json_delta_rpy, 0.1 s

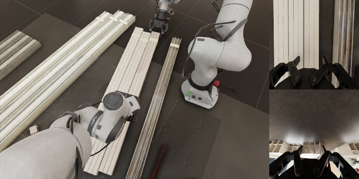R 438 -716 21, -20 71 -67, -96 -27 0, 76. L 233 -41 62, 4 -14 -99, -96 -29 0, 88. Camera 39 135 886, 27 -38 -88, -82 -57 0

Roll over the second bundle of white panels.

{"right": {"position": {"x": 0.0, "y": 0.3, "z": 0.5}, "grip": 0.40}, "left": {"grip": 0.99}}
